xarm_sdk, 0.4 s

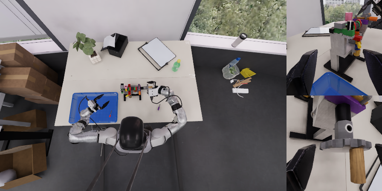R 357 -83 174, 39 73 -56, 79 5 61, 77. L 257 219 198, 69 -72 -6, -72 -69 -2, 59. Camera 19 -43 1053, 30 0 -95, 3 -100 1
right.set_servo_cartesian([356.9, -82.9, 174.3, 132.5, -34.0, 124.8])
right.set_gripper_position(787)
left.set_servo_cartesian([256.7, 218.6, 198.2, -164.0, -86.7, -62.4])
left.set_gripper_position(604)

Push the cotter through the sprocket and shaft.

right.set_servo_cartesian([348.7, -99.4, 185.5, 132.7, -34.0, 124.5])
right.set_gripper_position(793)
left.set_servo_cartesian([256.9, 218.5, 198.2, -163.7, -86.7, -62.7])
left.set_gripper_position(612)
